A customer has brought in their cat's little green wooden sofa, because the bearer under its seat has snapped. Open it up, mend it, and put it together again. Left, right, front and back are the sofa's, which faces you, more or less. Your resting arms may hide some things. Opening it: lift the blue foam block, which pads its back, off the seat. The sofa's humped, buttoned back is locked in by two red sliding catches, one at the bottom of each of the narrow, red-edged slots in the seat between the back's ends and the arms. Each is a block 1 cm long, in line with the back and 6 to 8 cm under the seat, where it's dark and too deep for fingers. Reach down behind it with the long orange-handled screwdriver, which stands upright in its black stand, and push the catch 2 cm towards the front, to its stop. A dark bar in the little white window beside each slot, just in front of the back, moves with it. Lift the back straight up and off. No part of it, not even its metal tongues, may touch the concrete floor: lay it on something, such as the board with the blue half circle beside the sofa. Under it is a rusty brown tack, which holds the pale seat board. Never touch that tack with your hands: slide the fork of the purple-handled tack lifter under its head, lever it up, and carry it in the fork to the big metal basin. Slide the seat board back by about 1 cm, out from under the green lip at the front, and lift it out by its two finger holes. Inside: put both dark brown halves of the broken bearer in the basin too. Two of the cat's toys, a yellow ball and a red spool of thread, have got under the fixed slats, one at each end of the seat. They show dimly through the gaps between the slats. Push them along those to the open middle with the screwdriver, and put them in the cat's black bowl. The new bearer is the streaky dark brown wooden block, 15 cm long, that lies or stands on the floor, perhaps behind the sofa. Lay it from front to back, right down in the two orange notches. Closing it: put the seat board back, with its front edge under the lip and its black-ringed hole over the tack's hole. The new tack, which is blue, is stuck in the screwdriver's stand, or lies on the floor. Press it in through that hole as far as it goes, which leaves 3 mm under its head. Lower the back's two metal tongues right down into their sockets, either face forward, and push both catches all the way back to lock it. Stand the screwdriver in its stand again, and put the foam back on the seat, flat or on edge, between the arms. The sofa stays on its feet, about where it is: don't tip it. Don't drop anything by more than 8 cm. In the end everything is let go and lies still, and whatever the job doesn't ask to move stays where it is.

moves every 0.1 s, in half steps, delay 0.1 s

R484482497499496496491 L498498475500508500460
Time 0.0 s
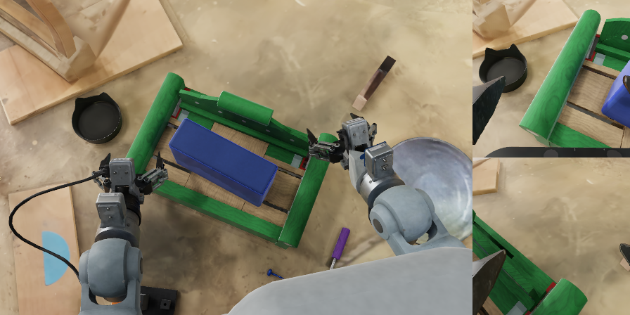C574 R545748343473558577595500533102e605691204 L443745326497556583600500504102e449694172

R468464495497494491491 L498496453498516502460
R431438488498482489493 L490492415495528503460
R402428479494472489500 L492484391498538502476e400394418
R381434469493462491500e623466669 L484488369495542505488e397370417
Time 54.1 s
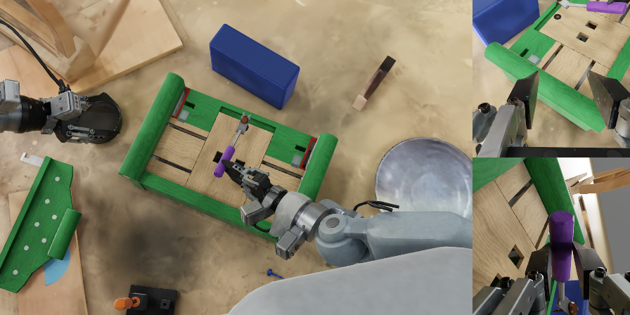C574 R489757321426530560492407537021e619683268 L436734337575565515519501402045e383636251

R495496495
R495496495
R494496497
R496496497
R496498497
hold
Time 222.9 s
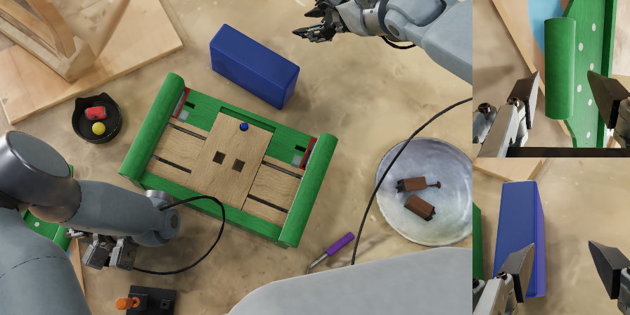C574 R532744399444574537556501583052e617645304 L399787285427568498433429523045e420653287

hold
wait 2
L489514506
L476528510
L464536510
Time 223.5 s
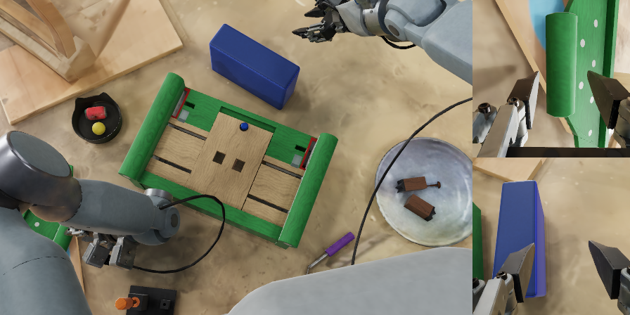C574 R532744399444574537556501583052e617645304 L399789286427569498433430523045e420654287

L460540509
L466532508
L473524505
L486514502
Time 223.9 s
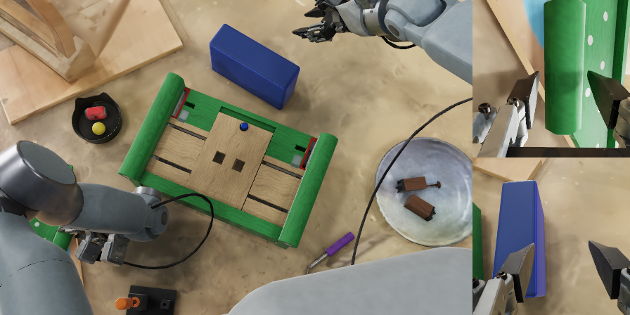C574 R532744399444574537556501583052e617645304 L393796288427569498433430523045e421658285

L492506497
L497502495
L499502496
L499502496
L499502496
L499502496
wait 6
L498502498498500502476
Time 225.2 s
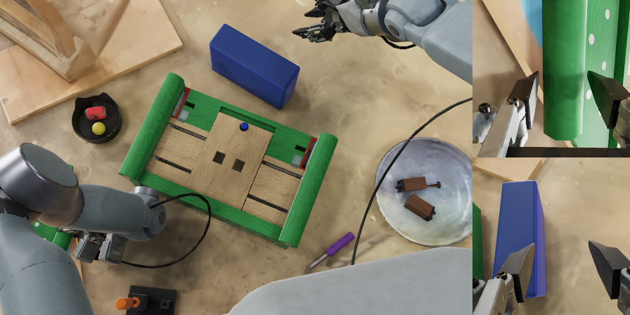C574 R532744399444574537556501583052e617645304 L391797289427568498433429523045e421659285

L498502498498500502476
L500500500500498500484
L500500500500498500487
L500500500500500500487
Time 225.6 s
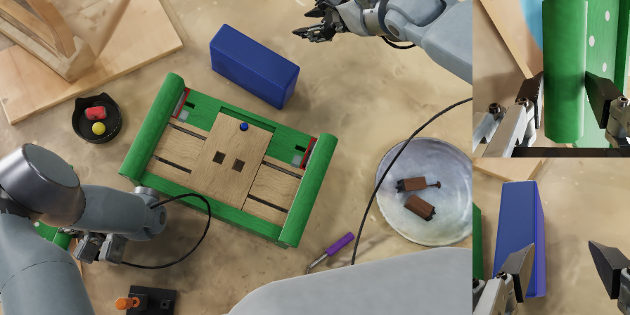C574 R532744399444574537556501583052e617645304 L391797288427568498434429523036e421659285

L500500500500500500487
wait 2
L500480500
L500460500
L499430504
L501412508502500500490
L533402518498494489490
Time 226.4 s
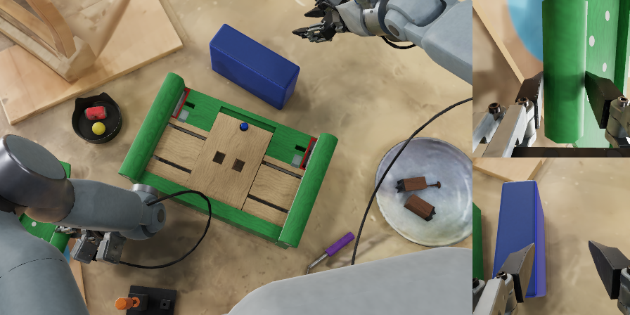C574 R532744399444574537556501583052e617645304 L392788288427569497433430523036e417651286

L564396529495488481490
L587392548499484473490
L593392550499480471490
L591396550499474469490
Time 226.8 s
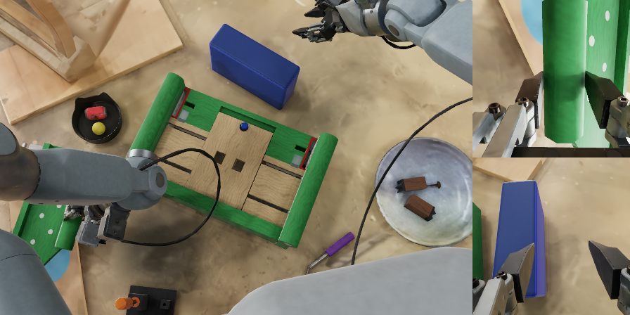C574 R532744399444574537556501583052e617645304 L406768292440579487421442517036e410631287

L590398556501468470490
L580402556503464470490
L573408557505464470490
L567416556507462473490
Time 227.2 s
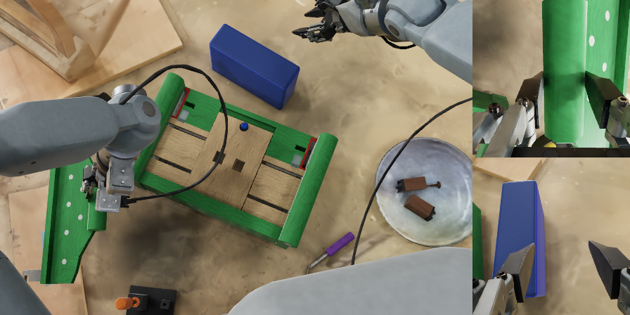C574 R532744399444574537556501583052e617645304 L425749300465590473407462496036e405615283

L567418558509462473490
L567422556511462471490
L567428556513462472490
L572434555515462472490
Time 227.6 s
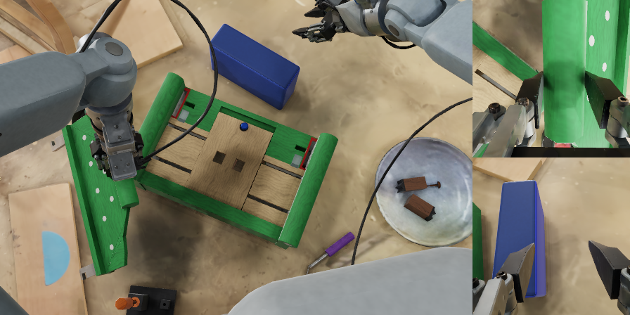C574 R532744399444574537556501583052e617645304 L441734310494596472407484467036e399607277

L574438555515462472490
L578442552517464472490
L582446553521466473490
L588452552523468472490e470518464
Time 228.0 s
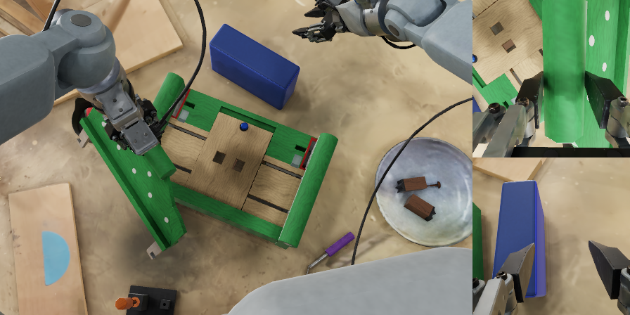C574 R532744399444574537556501583052e617645304 L457722321520597485419508441036e394605270

L592456552525470472490e473526467
L599468550527472470490
L603474550529474471490
L597482547529474475490
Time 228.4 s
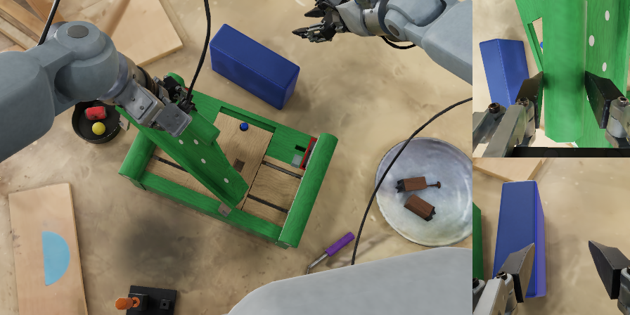C574 R532744399444574537556501583052e617645304 L477715334541591512440536429036e390610265

L595488549531476475490
L585502549534476478490e501564508
L577514548534474479490e509580516
L560540529521480483490
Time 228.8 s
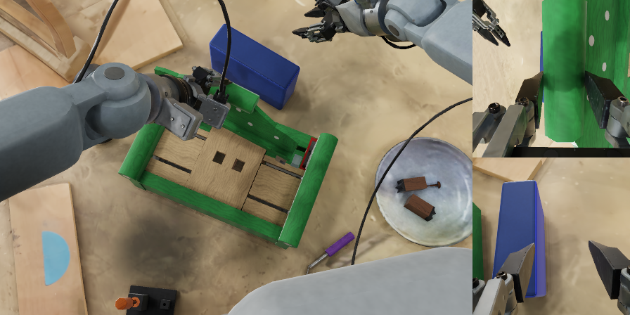C574 R532744399444574537556501583052e617645304 L493714347549576543463563431036e390619266

L542560513512490490490
L515560509507494497490
L501552504
L500526502
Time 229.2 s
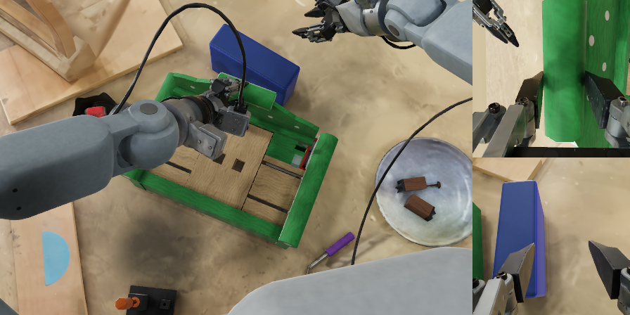C574 R532744399444574537556501583052e617645304 L500725350550569553473571435036e393631269

L502504502
L503494505
L503492505
L503492505
L503492505
L503494505
L501494504
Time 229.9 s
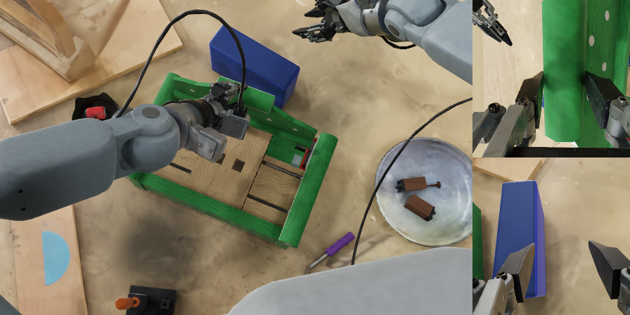C574 R532744399444574537556501583052e617645304 L500727350549569553473570435036e393632270

L502496502
hold
hold
hold
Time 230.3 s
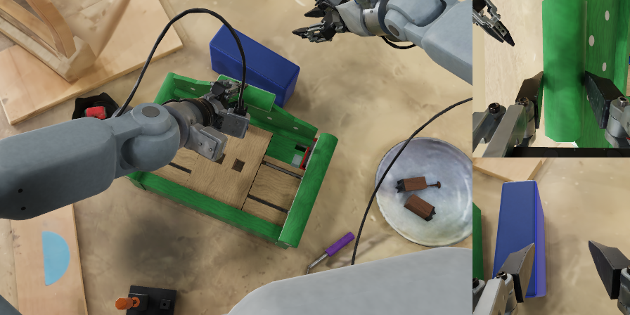C574 R532744399444574537556501583052e617645304 L500727350550568554473571435036e394632270

L502514500
L502528498500502500490
L501534496
L497532495
L498524498
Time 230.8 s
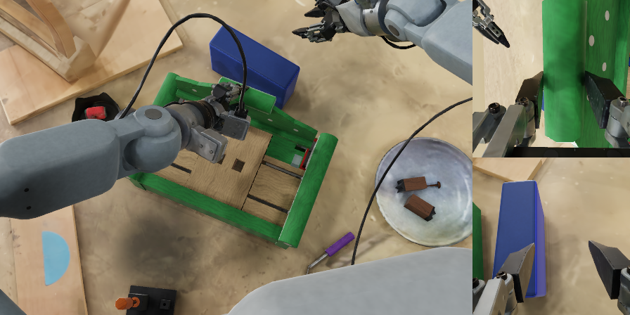C574 R532744399444574537556501583052e617645304 L501730351550568553472571435036e395634271

L498524498
L500516498
L498508498
L500504498
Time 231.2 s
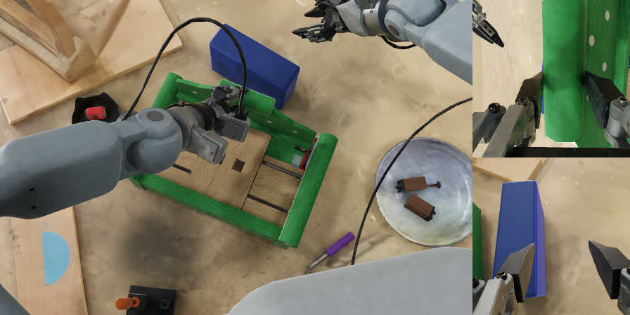C574 R532744399444574537556501583052e617645304 L501733351550568553472571435036e395636271

L500504498
L498504498
L498504498
L498504498
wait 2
L500518498
L500536500
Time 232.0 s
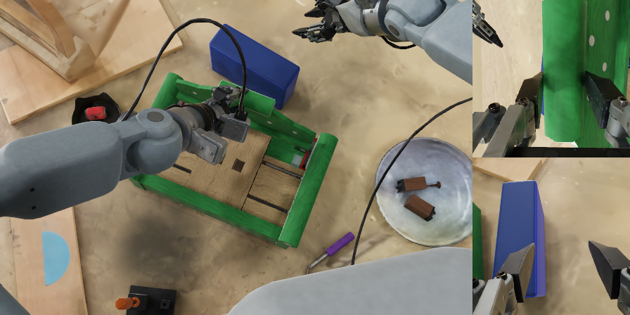C574 R532744399444574537556501583052e617645304 L501734351550568553472571435036e396636272

L498546500
L498542500
L500538500
L500536500
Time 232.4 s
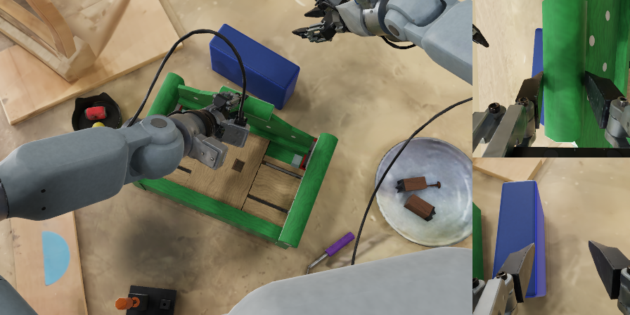C574 R532744399444574537556501583052e617645304 L501742351550568553472571435036e397640273

L498532500
L498528500
L500516500
L500506500
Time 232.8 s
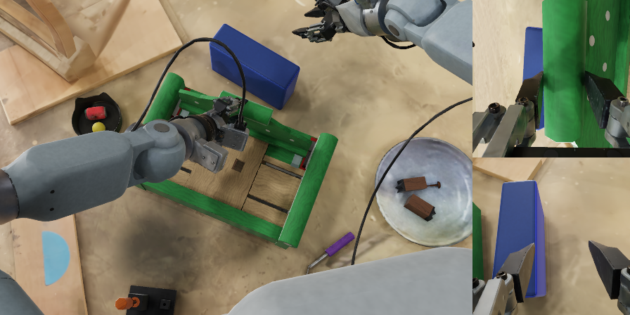C574 R532744399444574537556501583052e617645304 L501748351550568553472571435036e399643273

hold
hold
L500502500500500500514
L500502500500500500511
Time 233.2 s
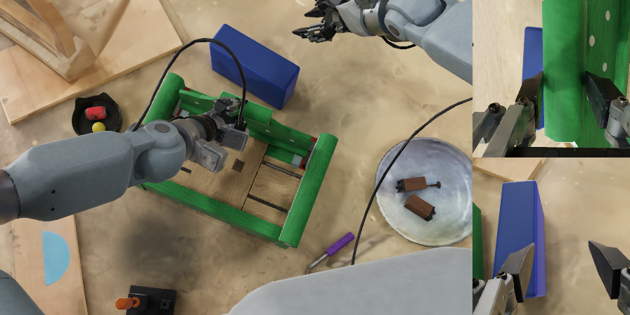C574 R532744399444574537556501583052e617645304 L501748351550568553472571435037e399643273

L500502498500500500508
L498504498
L498504498
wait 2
L493484483
L485466467
